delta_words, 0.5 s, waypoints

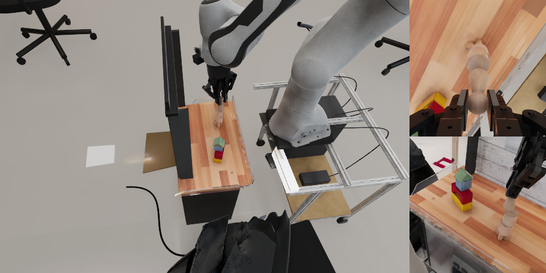R 63 664 628, 12 98 -15, 81 -1 59, 18. Camera 819, 1 82 57, 100 -1 0

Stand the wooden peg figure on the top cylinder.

R left 3 down 10 away 5 tipaway 1 ccw 2 tipleft 1 close 18
